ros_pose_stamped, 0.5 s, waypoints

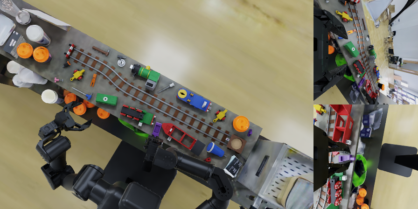R 310 62 53, 15 3 -99, -23 97 -1, 25. L 264 442 148, 74 -31 -60, -37 -93 3, 95. Camera 389 102 1438, 6 4 -100, 52 -85 0
right_pose: {position: {x: 0.3100, y: 0.0616, z: 0.0535}, orientation: {x: -0.114, y: 0.990, z: 0.006, w: 0.077}}
right_gripper: {position: 0.0254}
left_pose: {position: {x: 0.2642, y: 0.4419, z: 0.1476}, orientation: {x: 0.880, y: -0.163, z: 0.436, w: 0.096}}
left_gripper: {position: 0.0946}

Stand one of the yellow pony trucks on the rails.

right_pose: {position: {x: 0.3824, y: 0.0055, z: 0.0939}, orientation: {x: -0.060, y: 0.992, z: -0.001, w: 0.109}}
right_gripper: {position: 0.0262}
